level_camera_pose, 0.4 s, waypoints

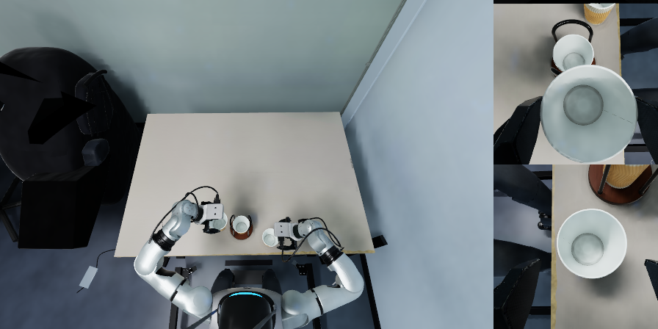R 120 932 159, -58 82 -1, 0 1 100, 81. L -108 831 197, 55 83 0, 0 -1 -100, 71. Camera 1053, -1 89 46, 100 1 0
R530733290442582499500501600081 L473708299555583500500499400071

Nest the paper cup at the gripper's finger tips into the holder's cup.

R532734289443582500501501600082 L474706297556583499500499400069
